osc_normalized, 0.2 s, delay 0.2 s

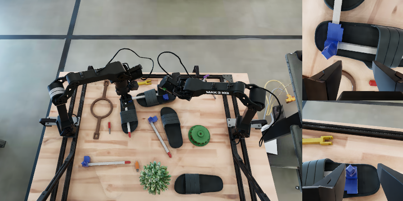R 222 -90 152, 64 18 -75, 19 -98 -8, 36. L 151 157 131, -8 -1 -100, -93 -37 7, 36. Camera -294 14 1054, 43 0 -90, 1 -100 0

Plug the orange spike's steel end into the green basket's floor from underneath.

[-0.065, -0.139, 0.004, 0.049, 0.309, 0.012, 0.06, -0.313, -0.072, -0.002, 0.062, 0.122, 0.348, 0.07]
